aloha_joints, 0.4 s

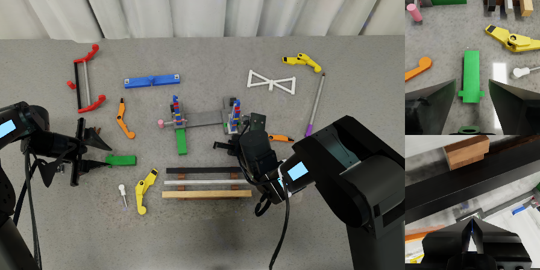R joints 24 137 49 46 7 36, 431 -80 20, 72 20 -66, 11 91 39, 0. L joints 18 145 94 -57 39 -64, 393 260 58, -3 -67 -75, -100 4 1, 40. Camera 148 36 761, 37 -4 -93, -9 -100 0
[0.310, 2.537, 1.649, -0.990, 0.689, -1.117, 0.47, 0.412, 2.392, 0.851, 0.809, 0.120, 0.637, 0.00]

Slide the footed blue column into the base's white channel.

[0.310, 2.537, 1.649, -0.990, 0.689, -1.117, 0.48, 0.414, 2.396, 0.851, 0.824, 0.139, 0.633, 0.00]
